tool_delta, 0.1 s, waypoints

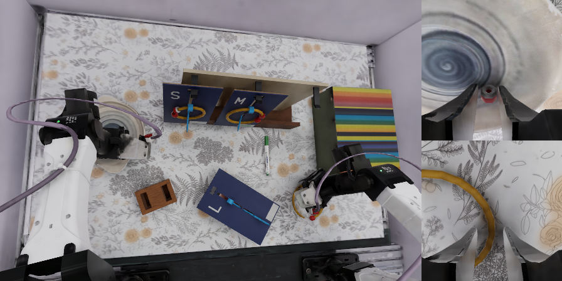R 437 684 -58, -40 89 -22, -43 4 90, 26. L -176 676 64, 11 99 0, -6 0 -100, 21. Camera 702, 19 97 12, 98 -19 0

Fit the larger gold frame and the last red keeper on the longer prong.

R500500500499501499499 L500500499500500498499
